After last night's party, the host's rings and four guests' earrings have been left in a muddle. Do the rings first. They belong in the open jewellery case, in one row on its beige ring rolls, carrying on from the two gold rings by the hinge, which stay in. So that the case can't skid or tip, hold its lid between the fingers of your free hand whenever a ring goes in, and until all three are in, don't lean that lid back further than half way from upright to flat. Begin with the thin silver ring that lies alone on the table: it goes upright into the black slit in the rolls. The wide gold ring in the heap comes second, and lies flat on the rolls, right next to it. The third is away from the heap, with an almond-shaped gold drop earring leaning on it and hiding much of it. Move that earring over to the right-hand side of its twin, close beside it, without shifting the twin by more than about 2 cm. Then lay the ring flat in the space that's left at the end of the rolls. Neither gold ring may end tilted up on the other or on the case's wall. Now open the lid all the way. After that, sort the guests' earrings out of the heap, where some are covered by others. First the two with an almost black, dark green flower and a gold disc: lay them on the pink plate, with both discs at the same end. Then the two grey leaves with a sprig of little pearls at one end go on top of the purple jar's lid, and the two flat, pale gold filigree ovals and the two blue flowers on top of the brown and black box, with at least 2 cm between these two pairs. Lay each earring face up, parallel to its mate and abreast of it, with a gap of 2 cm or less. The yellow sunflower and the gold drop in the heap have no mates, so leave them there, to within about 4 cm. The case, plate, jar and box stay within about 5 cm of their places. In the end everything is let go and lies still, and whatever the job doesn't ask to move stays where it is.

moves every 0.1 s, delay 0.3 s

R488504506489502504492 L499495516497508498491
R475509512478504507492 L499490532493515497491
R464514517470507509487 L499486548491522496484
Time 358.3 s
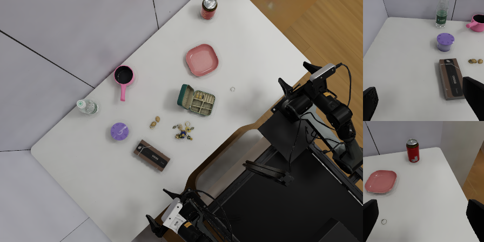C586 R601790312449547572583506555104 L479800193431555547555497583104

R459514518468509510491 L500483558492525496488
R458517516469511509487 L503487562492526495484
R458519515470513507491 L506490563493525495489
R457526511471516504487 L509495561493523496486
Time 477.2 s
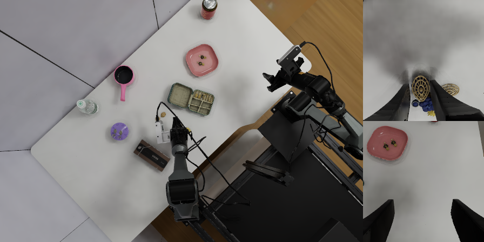C586 R586804318455578545572501569068 L500857254500600500481500598018

hold
L500490501501500500506
L500479502
L498465502
L497455501
L481461496503509502500
L466471492504518504500
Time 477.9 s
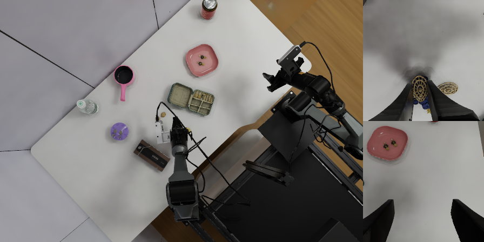C586 R586804318455578545572501569068 L499852254499600501481499598018

L447483482504530508500
L435491473504538511500
L434496466502540513500
L438496467502540514500
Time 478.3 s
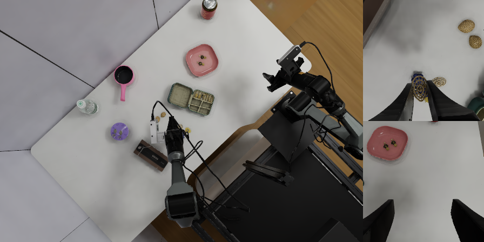C586 R586804318455578545572501569068 L490844252497600504495495600018

L449497470501535513500
L459497473500531512500
L471503482500521508500
L480508490501513506500
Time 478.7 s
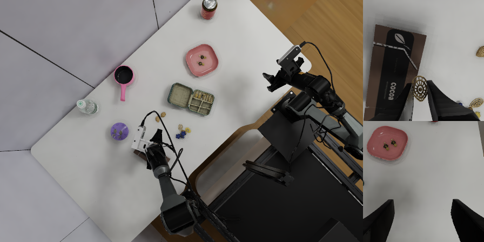C586 R586804318455578545572501569068 L470844239488599508536497593018

L489511497502507504500
L494512500501503502500
L498511501
L499508502
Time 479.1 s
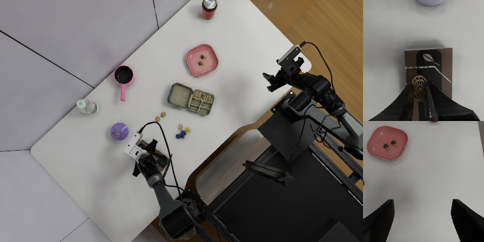C586 R586804318455578545572501569068 L462846234483598510552500585018

L499506502
L499506502
L499504502
L500502501
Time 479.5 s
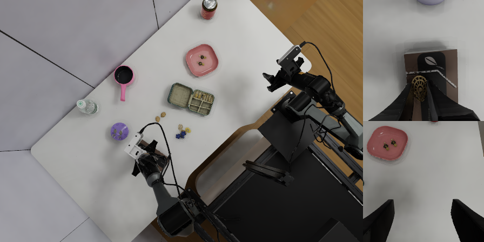C586 R586804318455578545572501569068 L462850234483598510553501584018

hold
hold
hold
hold
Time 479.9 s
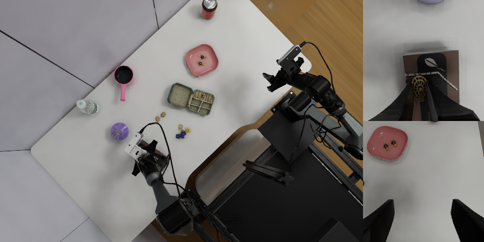C586 R586804318455578545572501569068 L462851234483598510553501585018

L499500501501500500514
L499500501501500500508
hold
hold
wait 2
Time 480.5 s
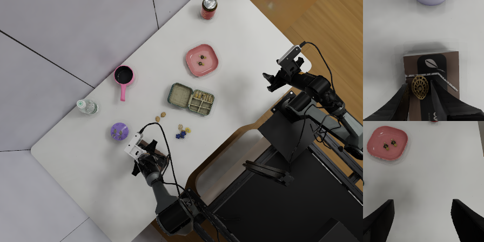C586 R586804318455578545572501569068 L462851234482598511553500585026

hold
L501490501501500501500
L501480501
L509478510499508500500
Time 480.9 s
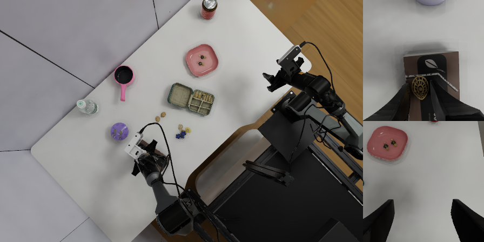C586 R586804318455578545572501569068 L462851234482598511554500584026

L517480519497517499500
L534486536493533497500
L547490547491545496500
L560494549489552495500
